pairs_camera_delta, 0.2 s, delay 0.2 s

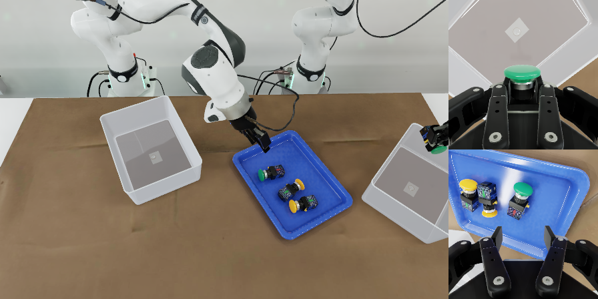R 109 -14 910, 45 58 68, -54 -43 72, 59. L 610 -9 865, -8 56 82, -99 5 -13, 31. Camera 874, 2 -57 -82

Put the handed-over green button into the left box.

R: position x=-6 y=+11 z=-4 rotation rx=+1.9 ry=-0.3 rz=+6.6 grip=-1 | L: position x=+36 y=+39 z=+36 rotation rx=+0.2 ry=+3.2 rz=-1.5 grip=-30
